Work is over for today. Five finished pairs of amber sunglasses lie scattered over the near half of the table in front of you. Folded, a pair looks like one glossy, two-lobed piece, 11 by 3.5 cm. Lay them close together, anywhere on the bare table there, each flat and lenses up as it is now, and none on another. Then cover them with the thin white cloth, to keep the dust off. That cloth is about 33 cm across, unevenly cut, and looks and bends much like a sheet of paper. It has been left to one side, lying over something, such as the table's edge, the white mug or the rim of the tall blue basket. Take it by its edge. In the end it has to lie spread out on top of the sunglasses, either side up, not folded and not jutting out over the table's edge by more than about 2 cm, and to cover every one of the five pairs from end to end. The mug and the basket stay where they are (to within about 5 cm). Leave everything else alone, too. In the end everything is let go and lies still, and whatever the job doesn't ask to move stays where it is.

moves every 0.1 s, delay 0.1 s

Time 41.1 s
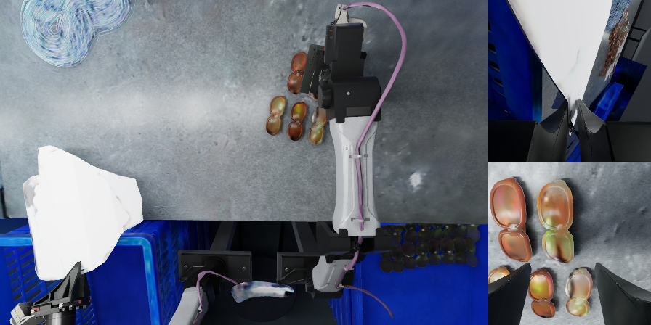C600 R537674270508594533598498482066 L391641164478552582483415549008

R529456471507506500500 L528455522525508507493
R528464468505506500500 L534466524519510506493
R527470467503506500500 L538477525514511504493
R526471467503505500500 L540486527511512503493
R525470467504505500500 L540490527509511502493
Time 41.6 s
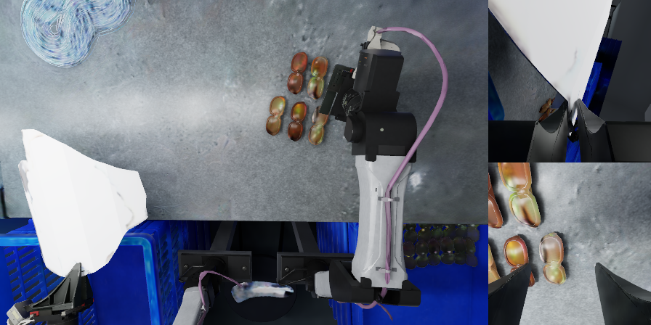C600 R547664257511594534597498474066 L400631171485535592492406534008

R525469467505504500500 L541491526508511501493
R525469467505504500500 L542491526507511499493
R525471467504504500500 L536492522507509498493
R524472466503503500500 L532493519507508497493
R523474464503503500500 L526493515507505496493
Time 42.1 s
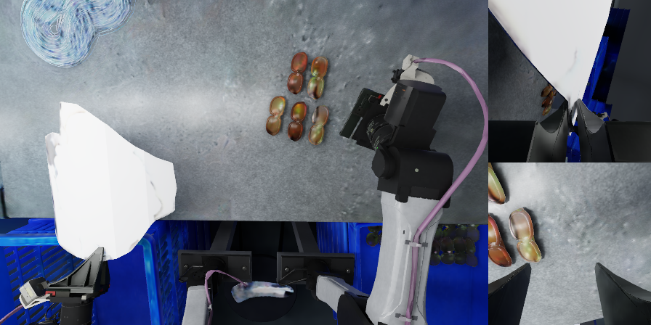C600 R557657245514593533594498466066 L414630181499534594501406534008

R522475462502503500500 L522493512506504495493
R522475461502502501500 L517492509506503495493
R522476462502502501500 L514494507506502495493
R522477462502502500500 L511495504506501495493
R520478462502502500500 L510494503506501495493
